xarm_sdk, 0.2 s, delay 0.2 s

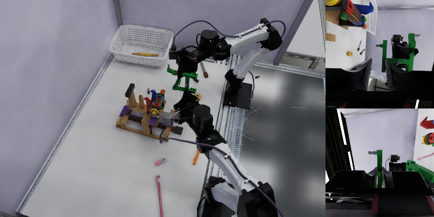R 251 -26 373, 58 81 6, -6 11 -99, 12. L 212 14 284, 68 -71 -17, 8 -15 98, 38. Camera 126 621 1074, 16 -55 -82, -96 -28 -1
right.set_servo_cartesian([251.0, -25.8, 373.1, -86.7, 6.6, -35.0])
right.set_gripper_position(122)
left.set_servo_cartesian([212.3, 14.2, 284.2, 99.7, -2.7, 43.4])
left.set_gripper_position(380)

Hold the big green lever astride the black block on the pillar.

right.set_servo_cartesian([250.1, -26.1, 377.0, -86.2, 6.5, -34.6])
right.set_gripper_position(0)
left.set_servo_cartesian([215.8, 12.7, 302.4, 97.0, -2.0, 43.6])
left.set_gripper_position(377)
